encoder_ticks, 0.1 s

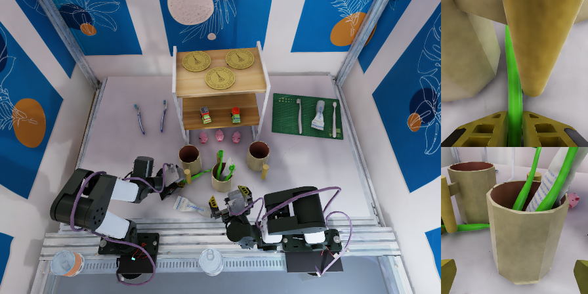R joints 91 110 17 69 68 22, 150 -26 71, 92 36 -16, 36 -93 0, 93. L joints -13 86 13 21 39 40, 223 149 13, 31 -71 -63, -92 -38 -2, 9. Camera -164 -7 960, 50 0 -87, -2 -100 -1
3080,3299,2240,2831,2824,2302,93,1897,3022,2192,2292,2488,2506,9

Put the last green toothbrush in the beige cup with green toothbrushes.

3080,3299,2240,2831,2824,2302,93,2010,2897,2188,2061,2520,2620,0
